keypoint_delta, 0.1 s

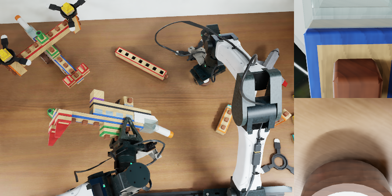R 222 869 425, 0 100 1, 87 -1 49, 76. L -71 695 189, -7 13 99, -53 83 -15, 32. Camera 893, -1 93 36, 100 1 0

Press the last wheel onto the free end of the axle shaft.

R501507494498500495504500502 L500500500517473505483526496
